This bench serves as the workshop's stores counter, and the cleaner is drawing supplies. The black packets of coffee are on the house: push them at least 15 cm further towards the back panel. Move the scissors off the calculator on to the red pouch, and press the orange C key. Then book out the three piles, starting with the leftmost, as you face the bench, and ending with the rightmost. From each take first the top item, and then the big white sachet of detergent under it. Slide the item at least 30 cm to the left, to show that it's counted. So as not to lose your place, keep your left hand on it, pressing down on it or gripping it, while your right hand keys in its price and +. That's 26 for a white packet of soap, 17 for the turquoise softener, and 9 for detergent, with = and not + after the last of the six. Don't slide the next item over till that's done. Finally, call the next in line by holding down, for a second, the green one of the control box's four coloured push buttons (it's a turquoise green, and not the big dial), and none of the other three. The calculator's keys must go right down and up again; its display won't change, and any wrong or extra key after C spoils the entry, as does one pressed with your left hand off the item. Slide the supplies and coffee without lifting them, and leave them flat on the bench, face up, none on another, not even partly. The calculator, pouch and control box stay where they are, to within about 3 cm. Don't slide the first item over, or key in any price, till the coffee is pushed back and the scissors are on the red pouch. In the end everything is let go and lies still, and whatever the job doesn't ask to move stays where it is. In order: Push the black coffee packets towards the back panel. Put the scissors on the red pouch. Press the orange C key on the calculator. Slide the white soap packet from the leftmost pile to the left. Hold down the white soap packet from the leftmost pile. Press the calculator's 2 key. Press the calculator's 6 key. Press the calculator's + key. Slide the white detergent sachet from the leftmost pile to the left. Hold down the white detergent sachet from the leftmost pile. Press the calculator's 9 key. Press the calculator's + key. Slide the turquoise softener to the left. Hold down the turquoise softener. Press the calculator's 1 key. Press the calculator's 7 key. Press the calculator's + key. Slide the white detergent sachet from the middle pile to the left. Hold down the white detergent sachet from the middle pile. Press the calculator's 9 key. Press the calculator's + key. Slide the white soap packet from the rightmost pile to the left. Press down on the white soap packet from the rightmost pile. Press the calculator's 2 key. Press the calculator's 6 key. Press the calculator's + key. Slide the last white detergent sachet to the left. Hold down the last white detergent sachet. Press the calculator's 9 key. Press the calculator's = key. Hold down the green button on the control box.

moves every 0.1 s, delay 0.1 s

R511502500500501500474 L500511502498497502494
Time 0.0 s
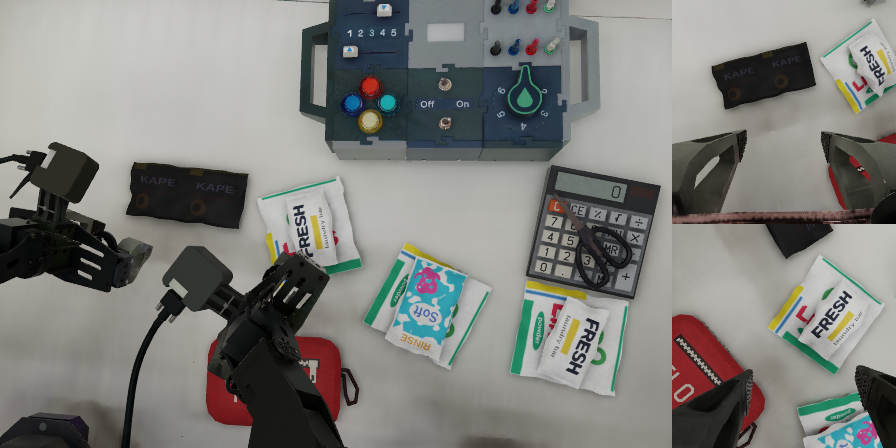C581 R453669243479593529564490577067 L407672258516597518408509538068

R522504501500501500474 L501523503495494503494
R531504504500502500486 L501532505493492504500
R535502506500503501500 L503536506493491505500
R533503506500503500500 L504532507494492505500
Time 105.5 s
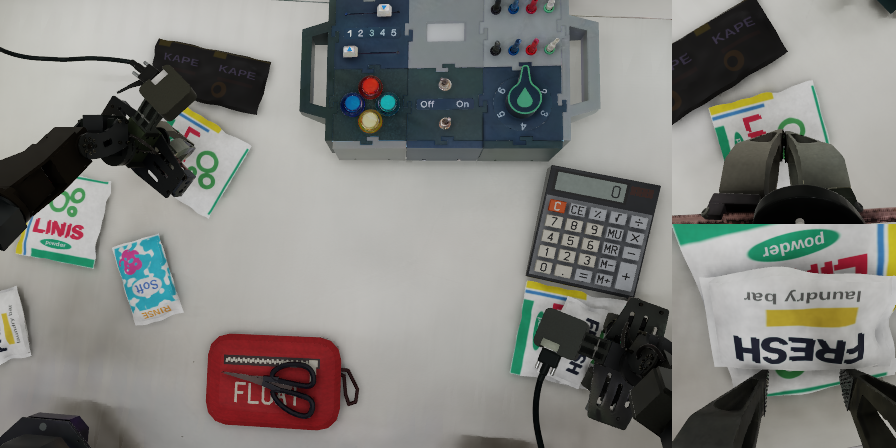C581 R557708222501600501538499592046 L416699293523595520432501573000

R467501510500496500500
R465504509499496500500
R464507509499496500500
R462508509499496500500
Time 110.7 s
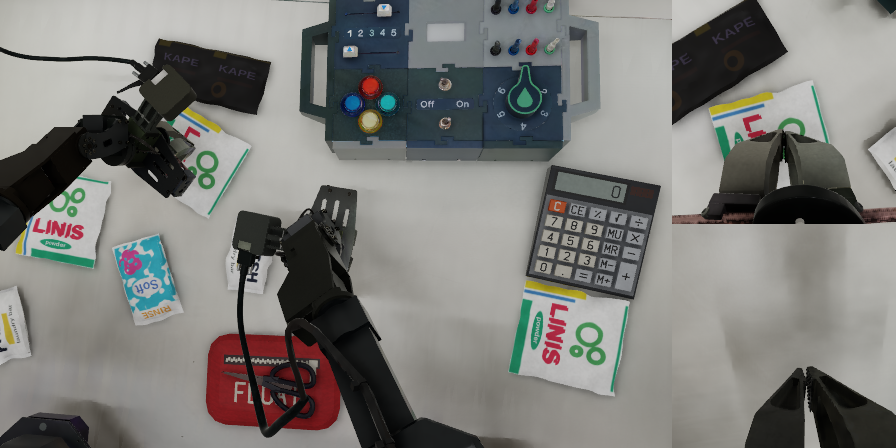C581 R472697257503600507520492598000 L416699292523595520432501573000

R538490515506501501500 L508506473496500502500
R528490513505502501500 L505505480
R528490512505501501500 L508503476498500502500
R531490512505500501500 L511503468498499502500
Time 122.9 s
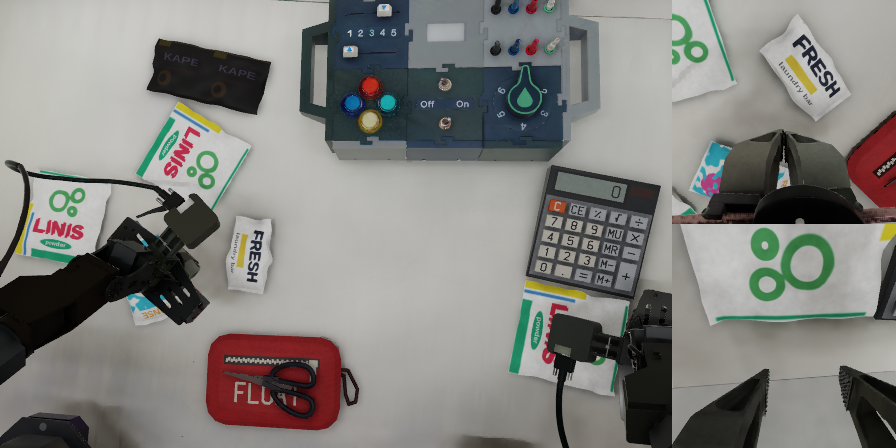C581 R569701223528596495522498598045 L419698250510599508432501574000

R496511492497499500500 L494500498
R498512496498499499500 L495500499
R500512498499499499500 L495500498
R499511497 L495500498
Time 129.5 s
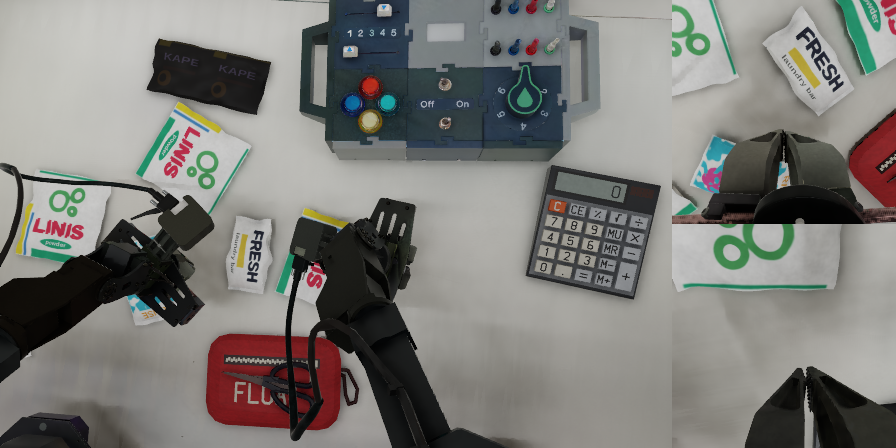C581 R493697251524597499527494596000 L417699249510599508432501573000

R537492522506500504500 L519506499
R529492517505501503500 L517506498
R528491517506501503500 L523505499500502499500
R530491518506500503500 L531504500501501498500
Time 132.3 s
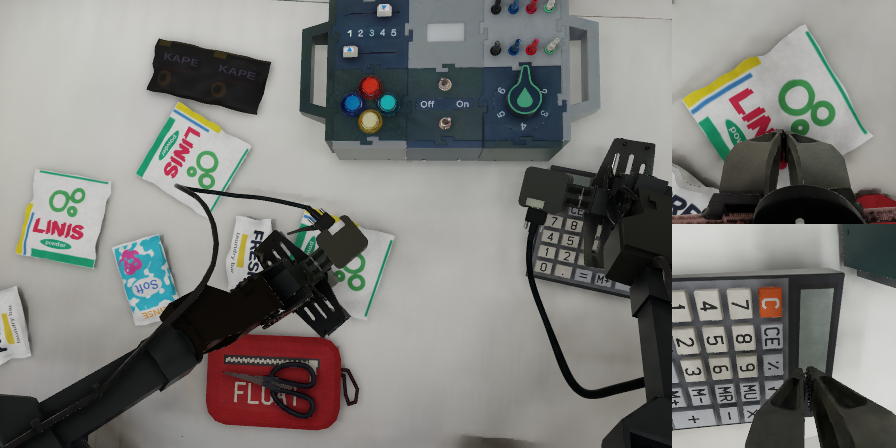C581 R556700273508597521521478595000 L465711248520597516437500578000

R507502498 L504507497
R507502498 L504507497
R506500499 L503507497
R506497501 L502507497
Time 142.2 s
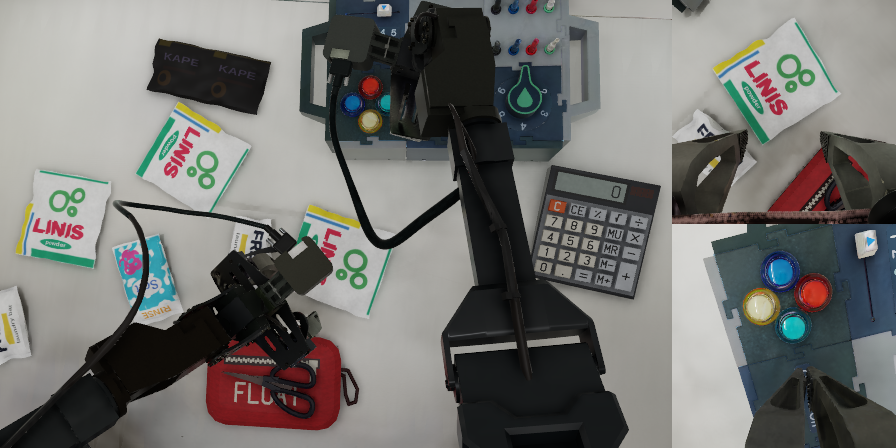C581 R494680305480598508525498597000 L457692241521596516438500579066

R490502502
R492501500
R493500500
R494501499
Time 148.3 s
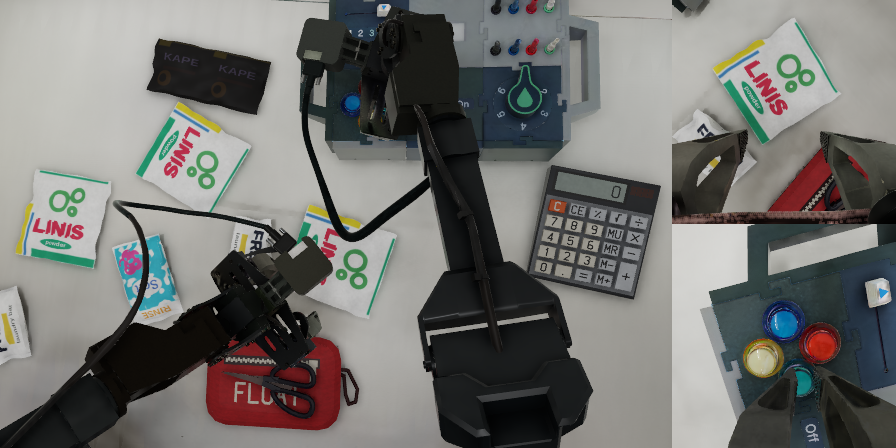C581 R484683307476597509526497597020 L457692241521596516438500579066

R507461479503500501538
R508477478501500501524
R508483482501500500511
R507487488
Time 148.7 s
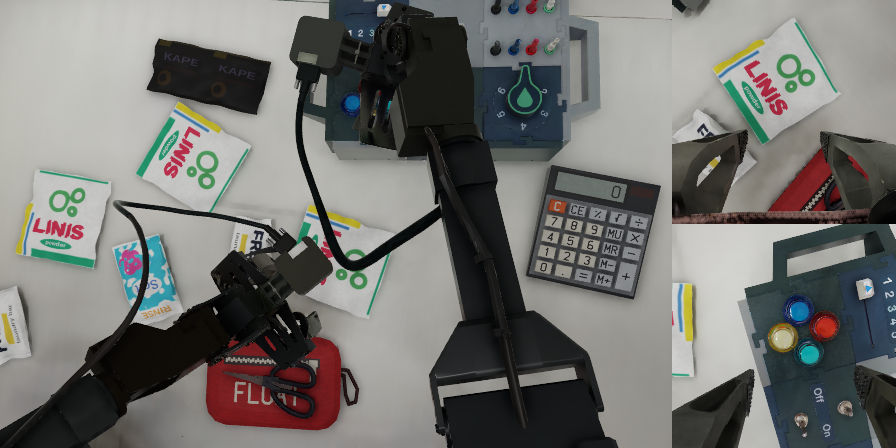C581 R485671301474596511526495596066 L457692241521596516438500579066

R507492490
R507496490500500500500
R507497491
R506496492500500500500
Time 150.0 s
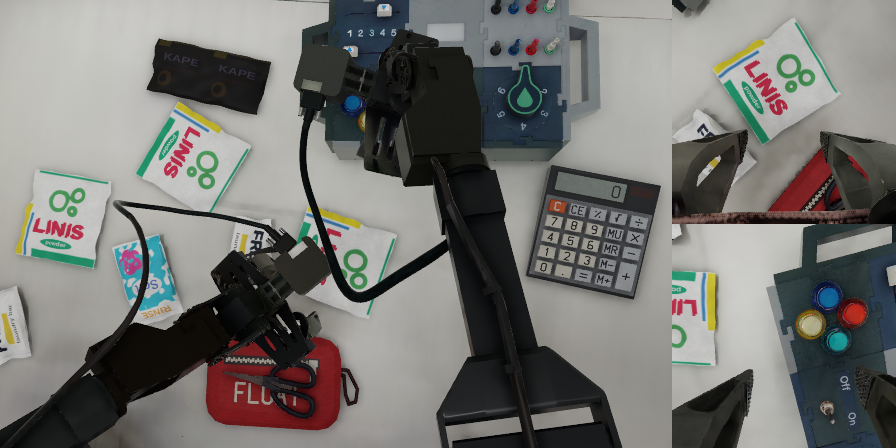C581 R486671294475596509526497597067 L457692241521596516438500579066

R504497500
R503498500
R502499500
hold
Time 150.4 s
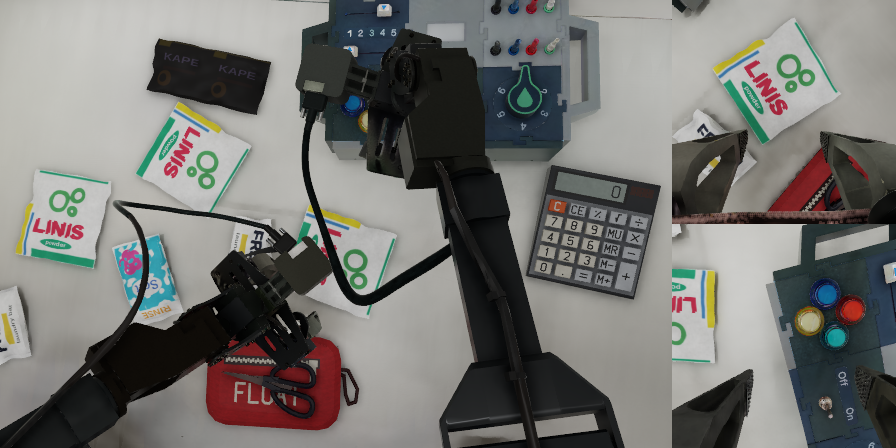C581 R487670293475596510526496597067 L457692241521596516438500579066

hold
hold
hold
hold
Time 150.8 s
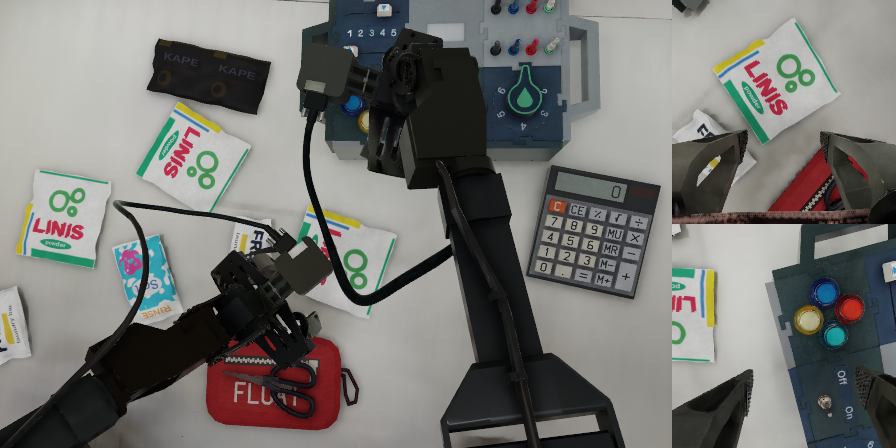C581 R487670293475596510526496597067 L457692241521596516438500579066

hold
hold
hold
hold
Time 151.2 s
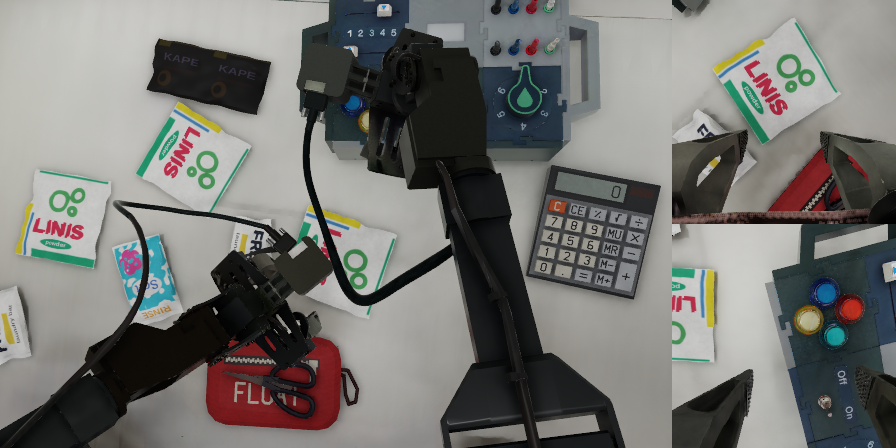C581 R487670293475596510526496597067 L457692241521596516438500579066

hold
hold
hold
hold
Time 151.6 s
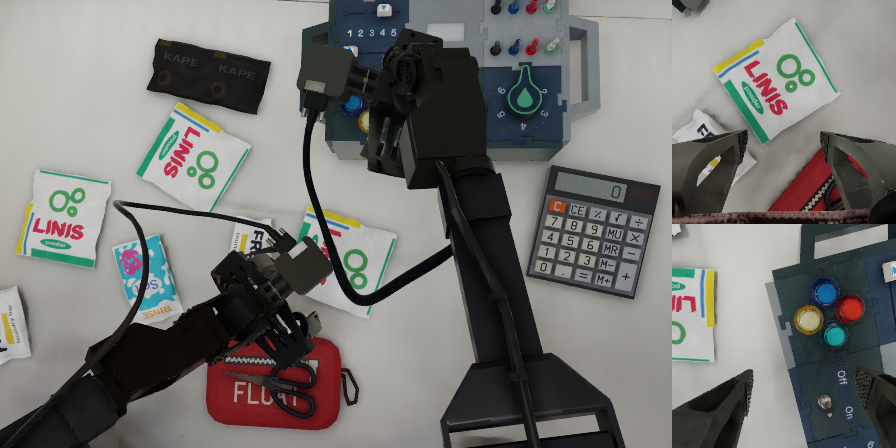C581 R487670293475596510526496597067 L457692241521596516438500579066

done
